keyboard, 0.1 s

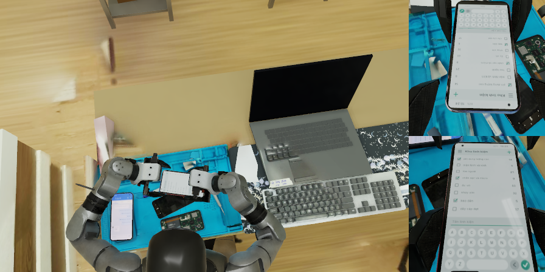R -49 1019 173, -79 61 10, 13 1 99, 76. L -118 995 181, 76 64 -9, -11 -1 -99, 82. Camera 1107, 0 95 31, 100 0 0

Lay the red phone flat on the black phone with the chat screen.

R> x14 L> d1 f2
